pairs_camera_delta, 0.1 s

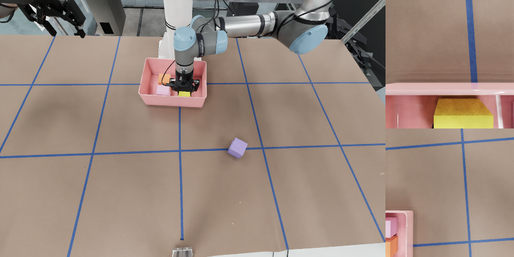R -394 -296 490, -5 41 91, -100 -4 -3, 88. L -42 -181 795, -5 41 91, -100 -5 -3, 59. Camera 698, 5 -41 -91

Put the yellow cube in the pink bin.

R: position x=+0 y=+0 z=+0 | L: position x=+0 y=-3 z=-6 rotation rx=+0.0 ry=+0.0 rz=-0.1 grip=-40
